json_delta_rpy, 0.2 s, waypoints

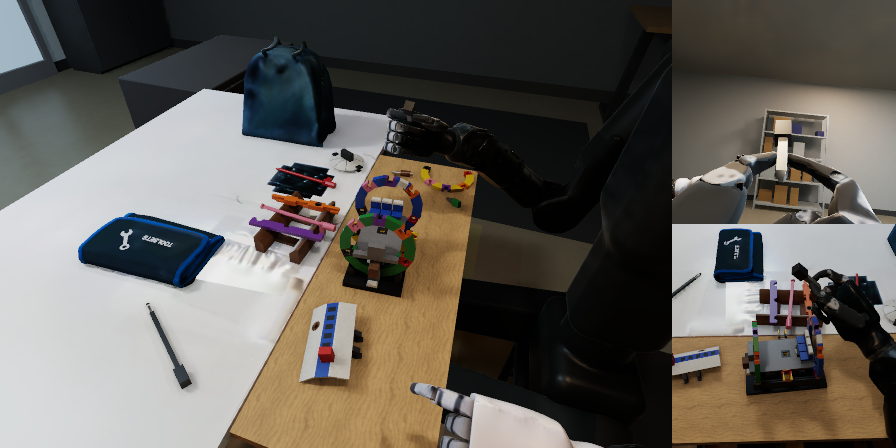R 422 -7 297, -4 86 50, 99 -2 10, 6, tips 10 97 175, 10 125 184, -6 89 119, -24 94 123, -44 99 121. L 299 366 147, 79 -36 -49, 61 39 69, 31, tips -14 100 176, -12 154 180, 3 103 116, 23 104 115, 41 111 118. Camera 312 608 570, 28 -72 -63, -93 -36 0

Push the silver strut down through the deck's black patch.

{"right": {"position": {"x": 1.4, "y": -0.2, "z": -2.0}, "rotation": {"roll": 0.0, "pitch": 0.2, "yaw": 0.0}, "grip": 0.00, "thumb": {"thumb_x": 0.0, "thumb_y": -0.8, "thumb_z": 0.3}, "index": {"index_x": 0.0, "index_y": 0.1, "index_z": 0.0}, "ring": {"ring_x": 0.0, "ring_y": 0.0, "ring_z": -0.1}}, "left": {"position": {"x": 0.0, "y": 0.1, "z": 0.0}, "grip": 0.41, "thumb": {"thumb_x": 0.0, "thumb_y": 0.8, "thumb_z": -0.1}, "index": {"index_x": 0.0, "index_y": -0.3, "index_z": -0.1}}}
